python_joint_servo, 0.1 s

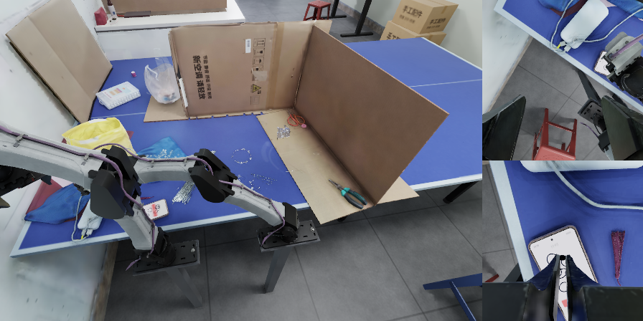R joints 72 145 133 -44 -5 -7, 178 359 68, 10 55 -83, 98 -18 0, 7. L joints 79 89 116 -92 23 39, 97 476 330, 45 31 -84, 57 -82 1, 87. Camera -306 14 793, 66 -12 -75, -18 -98 0
right.servo_j([1.257, 2.529, 2.321, -0.772, -0.079, -0.117])
right.gripper.move(0.007)
left.servo_j([1.386, 1.547, 2.023, -1.614, 0.397, 0.684])
left.gripper.move(0.087)

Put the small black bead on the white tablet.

right.servo_j([1.265, 2.574, 2.339, -0.763, -0.083, -0.135])
right.gripper.move(0.001)
